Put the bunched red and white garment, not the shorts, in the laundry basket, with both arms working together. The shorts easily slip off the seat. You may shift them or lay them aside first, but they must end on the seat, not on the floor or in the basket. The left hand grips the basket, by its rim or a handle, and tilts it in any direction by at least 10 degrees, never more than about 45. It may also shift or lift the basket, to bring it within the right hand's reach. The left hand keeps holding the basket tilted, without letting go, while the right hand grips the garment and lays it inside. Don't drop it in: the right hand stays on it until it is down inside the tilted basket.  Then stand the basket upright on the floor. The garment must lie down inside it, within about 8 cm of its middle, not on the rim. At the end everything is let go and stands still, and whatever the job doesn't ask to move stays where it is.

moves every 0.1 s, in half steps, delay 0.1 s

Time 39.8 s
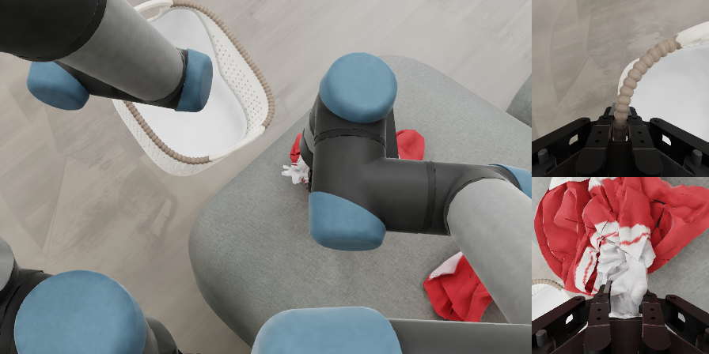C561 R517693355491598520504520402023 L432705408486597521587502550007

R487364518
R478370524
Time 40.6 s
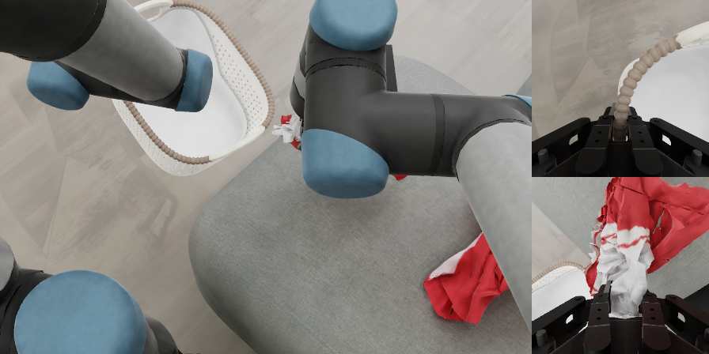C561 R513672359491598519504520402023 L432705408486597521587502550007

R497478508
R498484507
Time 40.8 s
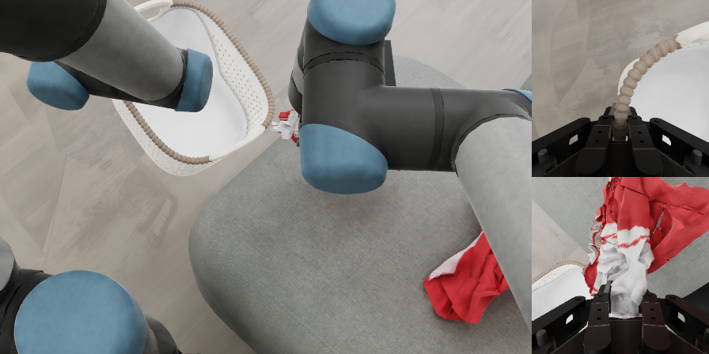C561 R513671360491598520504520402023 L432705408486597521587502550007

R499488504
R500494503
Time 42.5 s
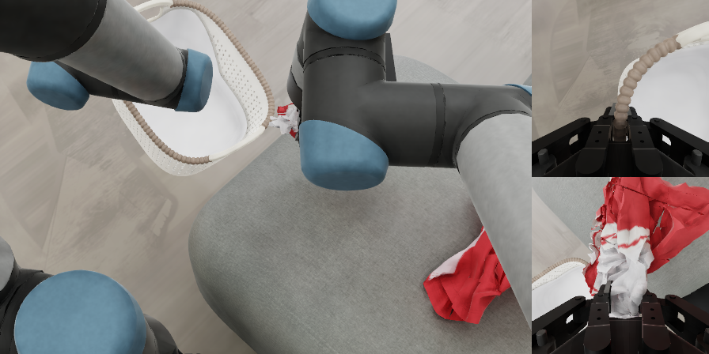C561 R512670361490597521508522403023 L432705408486597521587502550007

R471500542514440503490
R464500552518428505490
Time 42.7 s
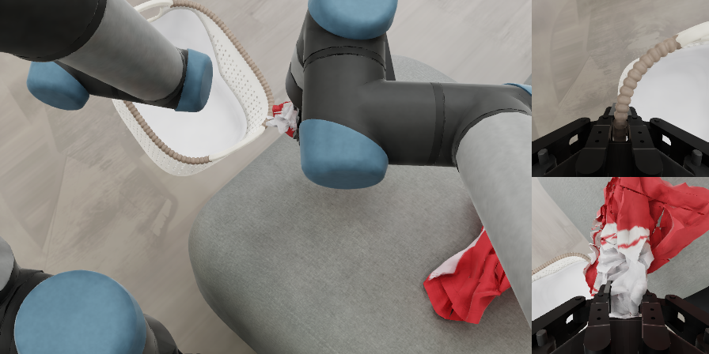C561 R511670362487597522518524405023 L432705408486597521587502550007

R461500557520420506490
R458498560523416506490
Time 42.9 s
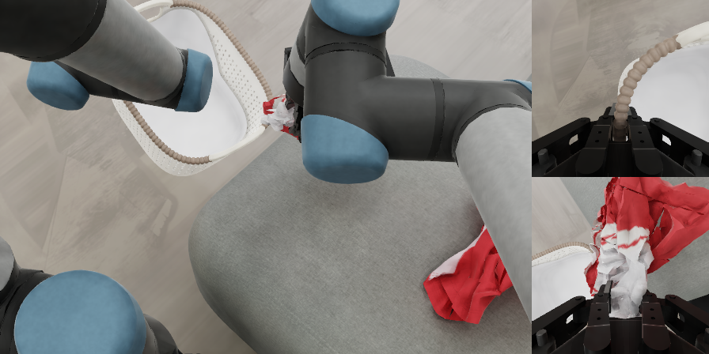C561 R508670365482596523532528409023 L432705408486597521587502550007

R458498563523414506490
R458498563523414506490
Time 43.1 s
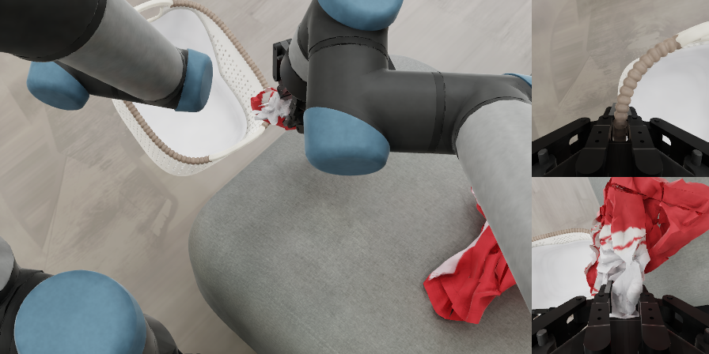C561 R506670369477594524547532418021 L432705408486597521587502550007

R456498561523412506490
R456500561523412506490
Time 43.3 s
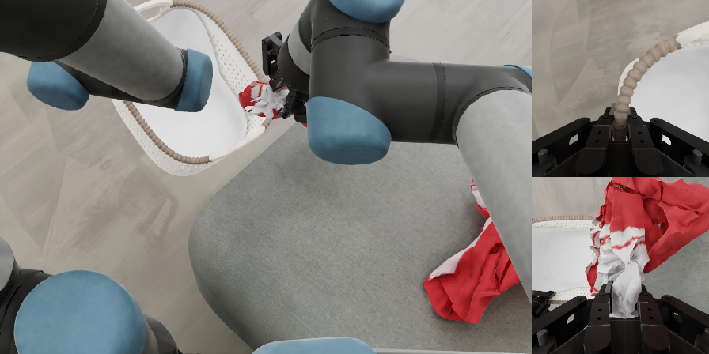C561 R503670372471593523561536430021 L432705408486597521587502550007

R456500561523412506490
R456500561523412506490
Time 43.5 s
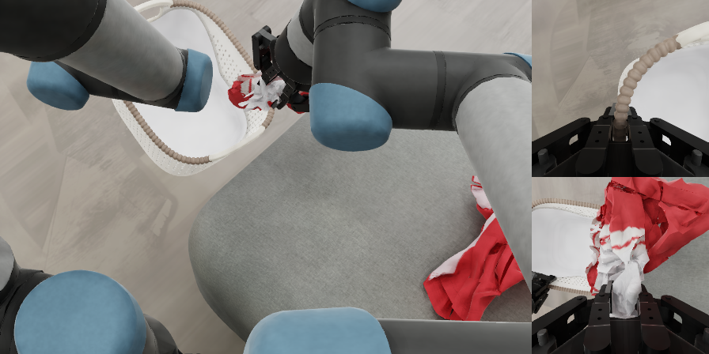C561 R500670376466592522572540444021 L432705408486597521587502550007

R456502559523412506490
R457504556523412506490
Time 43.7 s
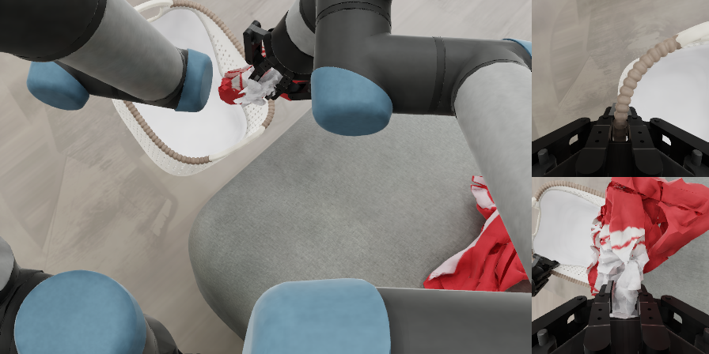C561 R498670379461590519581543460021 L432705408486597521587502550007

R459508550523416506490
R462510545521420505490
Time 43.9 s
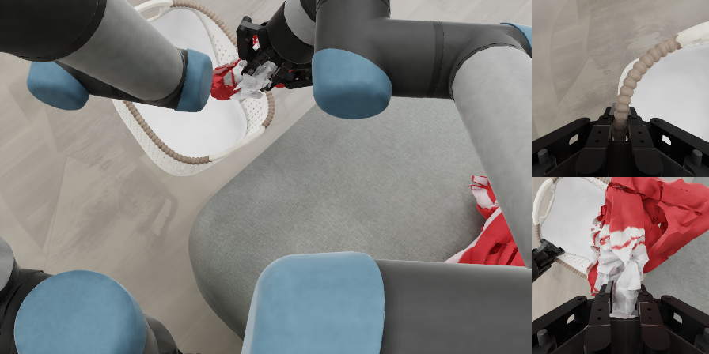C561 R495670383457589516586546478021 L432705408486597521587502550007

R467510538518430505490
R470510532515438505490
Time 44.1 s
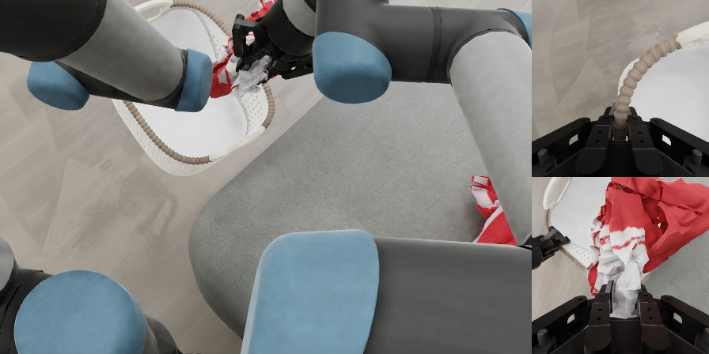C561 R493671386453588512588548497021 L432705408486597521587502550007

R465516533513450504490
R460524536510460504490
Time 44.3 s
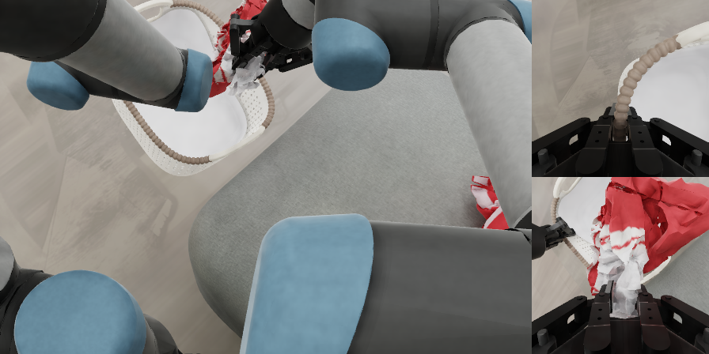C561 R491672388451587509587548509021 L432705408486597521587502550007

R444546543508464503490
R431568550508466503490
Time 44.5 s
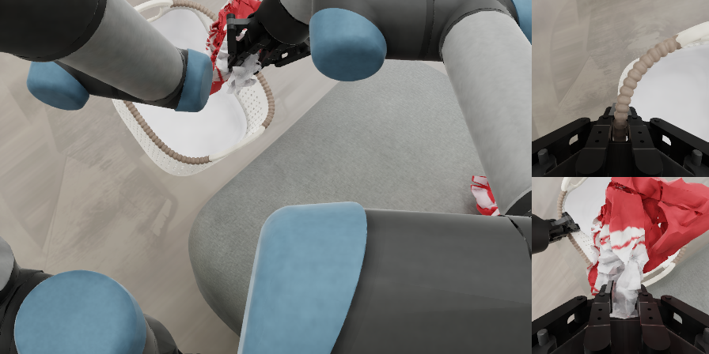C561 R490673389450586507586549514021 L432705408486597521587502550007

R423590550508466503490
R420606547508466503490
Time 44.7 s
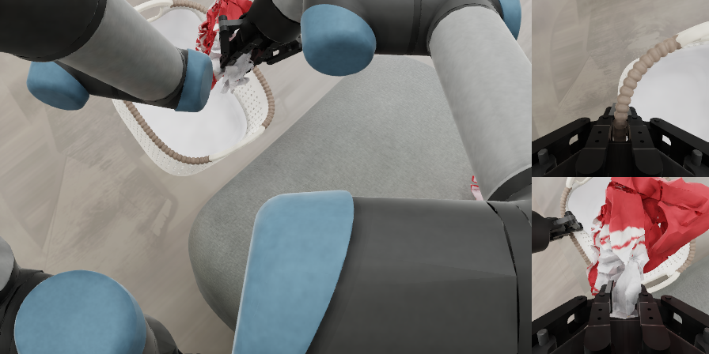C561 R484679393449586505584549523021 L432705408486597521587502550007

R424616537507474502490
R430622528506484503490
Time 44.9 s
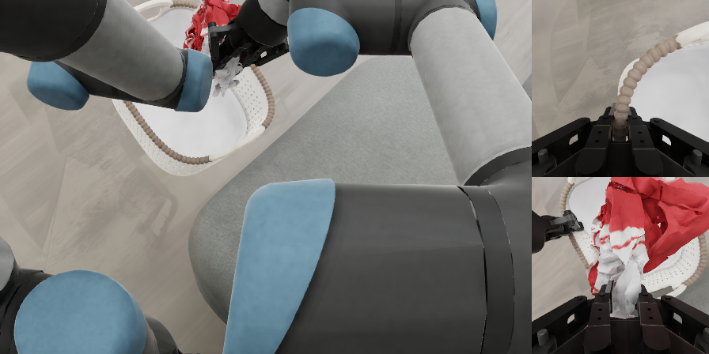C561 R481684395448586503583549528021 L432705408486597521587502550007

R437626521504490501490
R443628516504496501490
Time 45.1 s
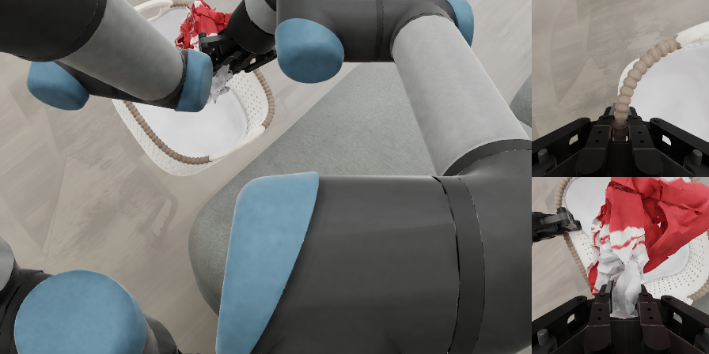C561 R477691397448585503582549531021 L432705408486597521587502550007

R449628513
R450626512503500503490
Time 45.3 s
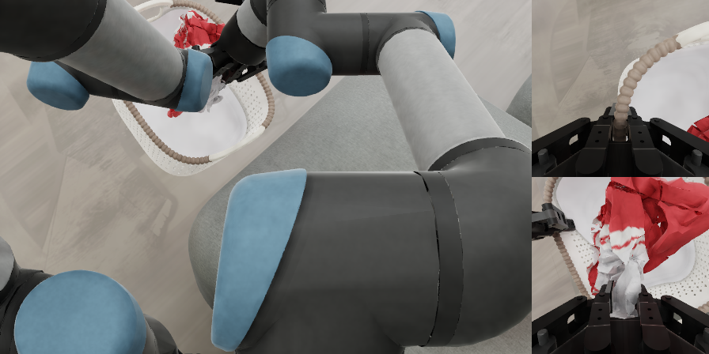C561 R474698398448585503581549532021 L432705408486597521587502550007

R456616509
R459604506503500503490
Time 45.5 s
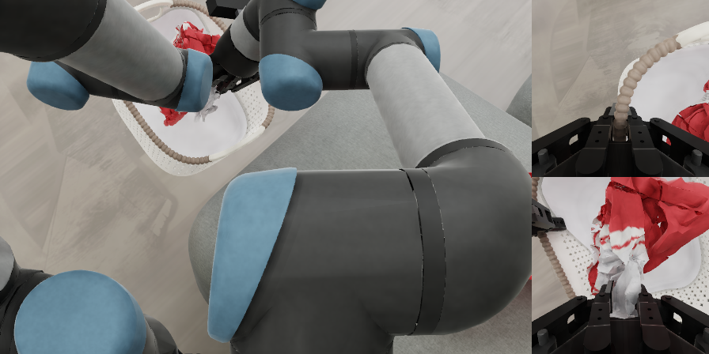C561 R472706398447585503581549532021 L432705408486597521587502550007

R465592504
R467582501503500503490
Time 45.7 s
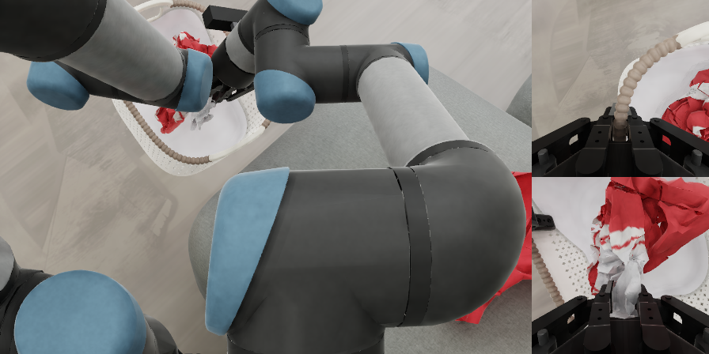C561 R470712399447585504581549532021 L432705408486597521587502550007

R472576499
R473574498
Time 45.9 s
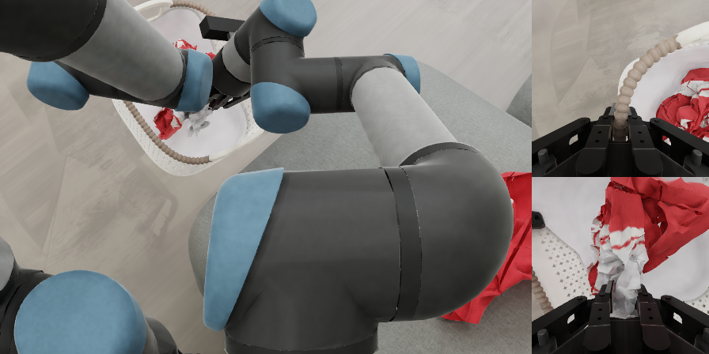C561 R468716399446584505581549533021 L432705408486597521587502550007

R476566498503500503490
R479560495
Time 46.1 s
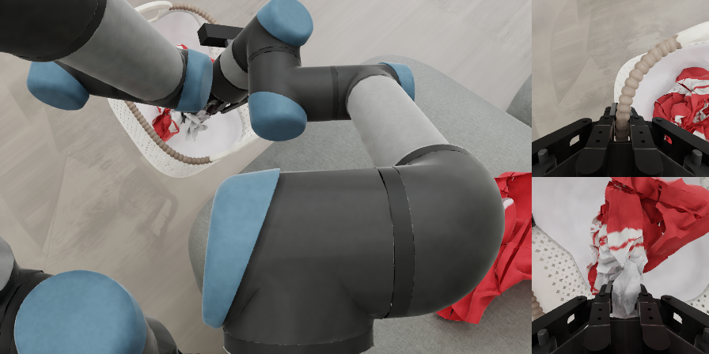C561 R467720399446584505580550533020 L432705408485597521587502550007

R482544495
R486532494
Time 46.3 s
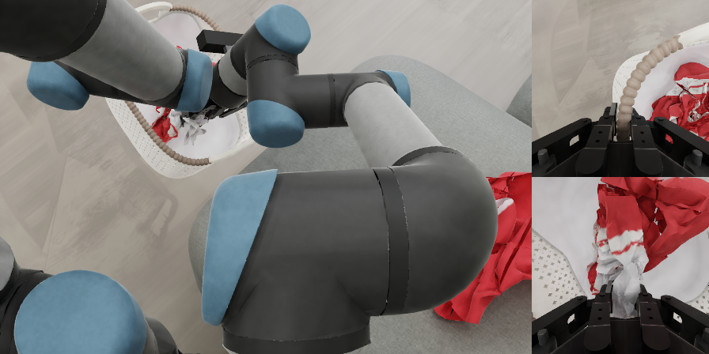C561 R466723399446584506580550533020 L432705408485597521587502550008

R487522493
R490516493
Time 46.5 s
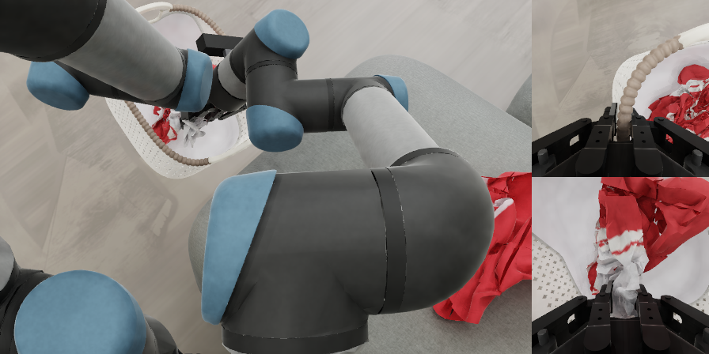C561 R466724399446584506580550533020 L432705408485597521587502550008

R490514493
R492512491
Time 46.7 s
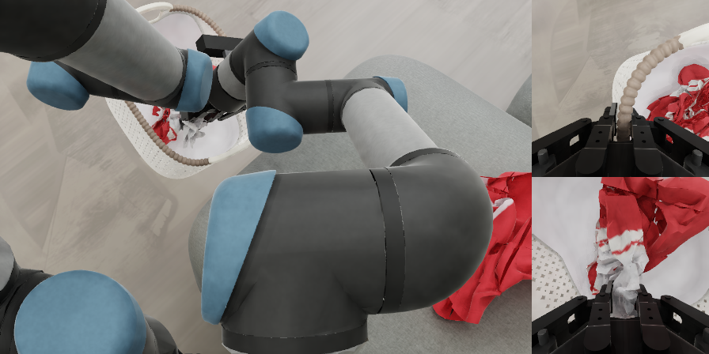C561 R466724399445584506580550533020 L432705408485597521587502550008

R493510493
R493508493
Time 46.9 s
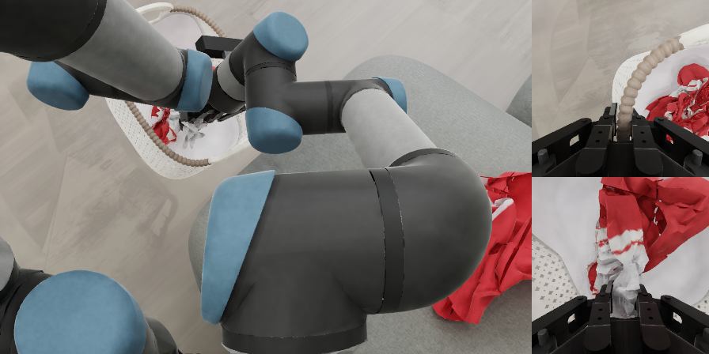C561 R465725399445584506580550533020 L432705408486597521587502550008

R494508494
R494508494
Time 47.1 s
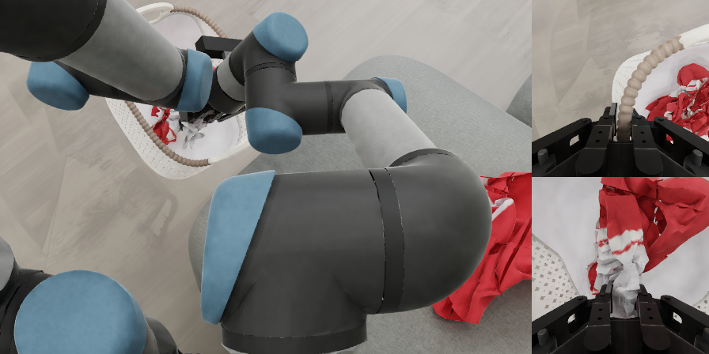C561 R465725399445584506580550533020 L432705408486597521587502550008

R494508494
R494508494
R494508494
R494508494
R494508494
R494508494
R494508494
R494508494
R494508494497500500540
R494508494497500500540
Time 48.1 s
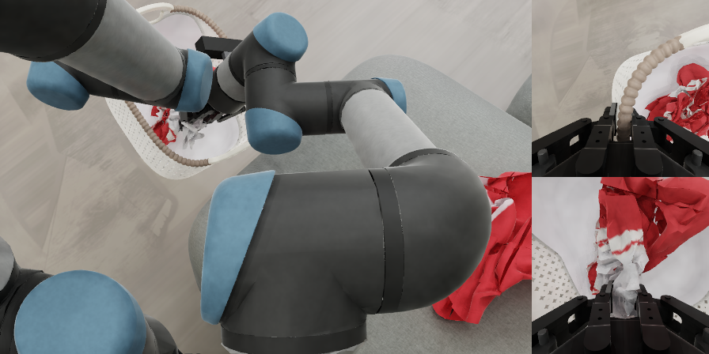C561 R465725399445584506580550533020 L432705408486597521587502550008

R494508494497500500540
R494506494499500499540
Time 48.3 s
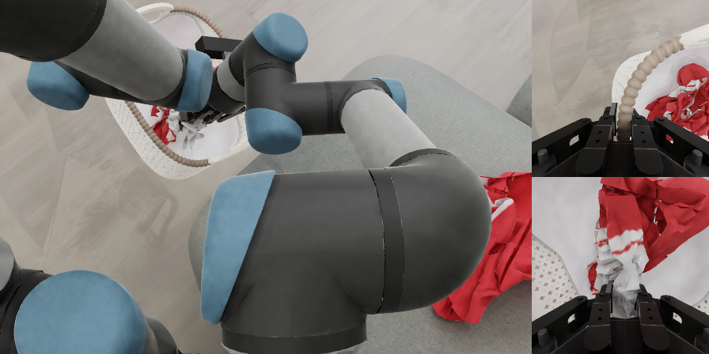C561 R465725399445584506580550533025 L432705408486597521587502550008

R496506496499500499537
R496506496499500499522
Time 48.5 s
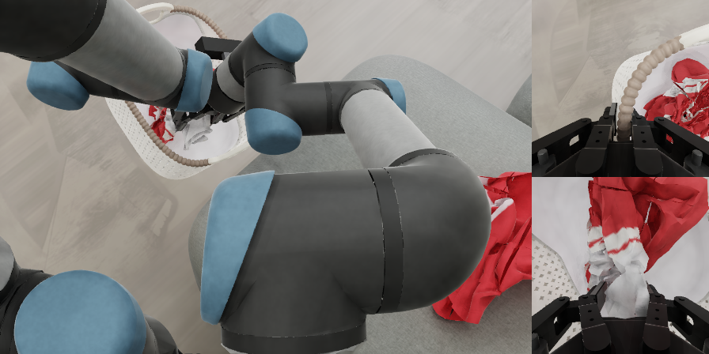C561 R465725399445584506580550533056 L432705408486597521587502550008

R497504497499500499506
hold
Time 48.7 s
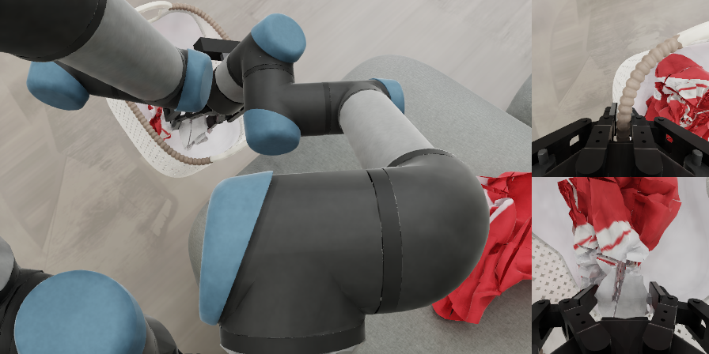C561 R465726398446584506580550533061 L432705408486597521587502550007

hold
hold
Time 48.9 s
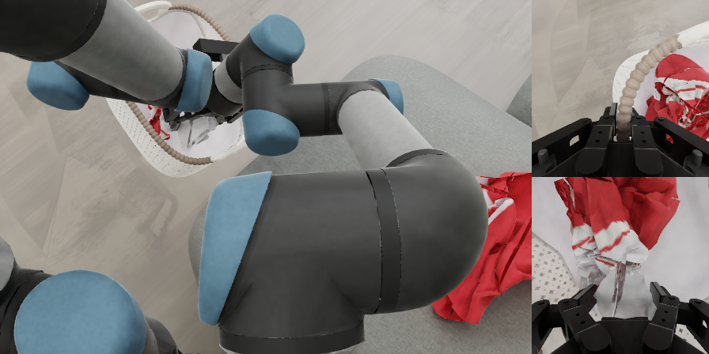C561 R464726398446584505580550533062 L432705408486597521587502550007

hold
R501498504
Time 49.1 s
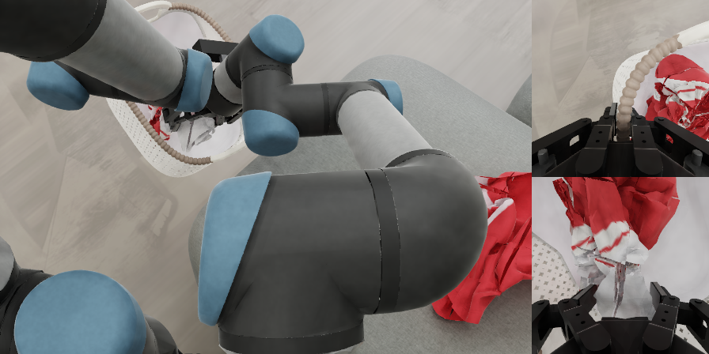C561 R465726398446584505580550533062 L432705408486597521587502550007

R501498504
hold
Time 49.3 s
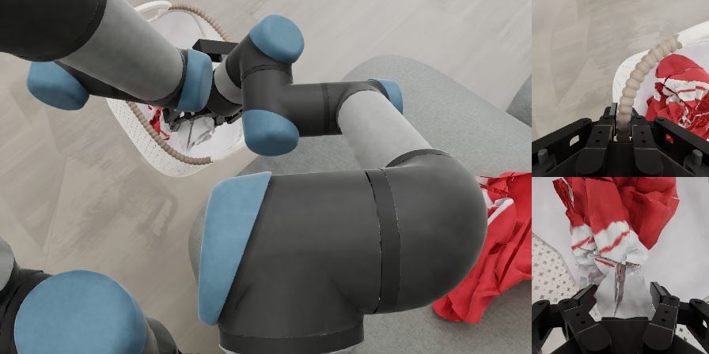C561 R465726398446584505580550533062 L432705408486597521587502550007

hold
R511482500
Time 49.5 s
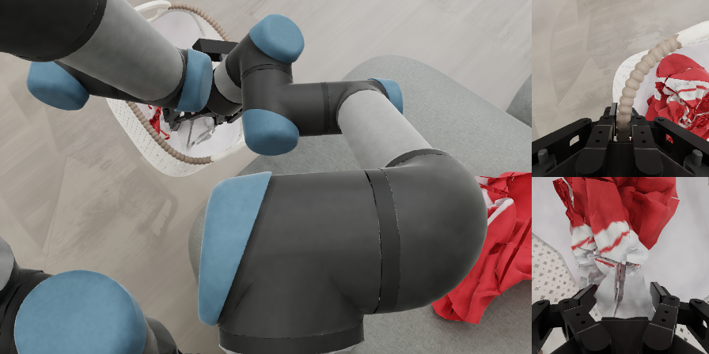C561 R464726398446584505580550533062 L432705408486597521587502550007

R523466498
R545432495
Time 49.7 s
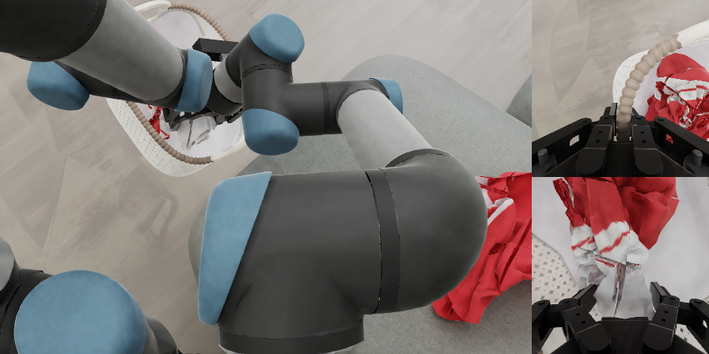C561 R465725398446584505580550533062 L432705408486597521587502550007

R565398493
R584370489
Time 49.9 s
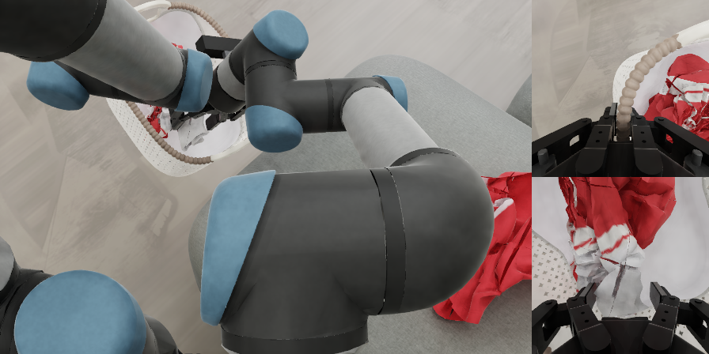C561 R468722398446584505581550533062 L432705408486597521587502550007

R596350488
R611344477500506497500 L494514503500504497493
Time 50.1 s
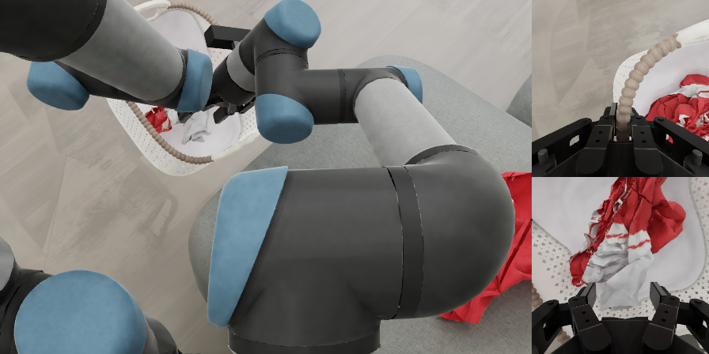C561 R473714397446584505581550533062 L432705408486597521587502550007

R621342467499510493500 L491530506499506496493
R634348449496524482508 L480562514494512491493
